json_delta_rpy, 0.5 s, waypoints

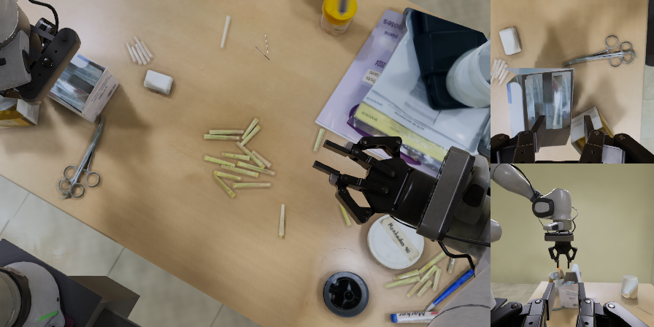R 444 -60 319, -6 100 0, 100 6 0, 30. L 367 428 193, -1 2 -100, -100 4 1, 48. Camera 240 -39 1095, 18 10 -98, 48 -87 0

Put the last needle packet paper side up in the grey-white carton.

{"right": {"position": {"x": 0.0, "y": -0.1, "z": -0.1}}, "left": {"position": {"x": -18.8, "y": -17.0, "z": 24.8}, "rotation": {"roll": -1.1, "pitch": -0.4, "yaw": -0.4}, "grip": 1.00}}
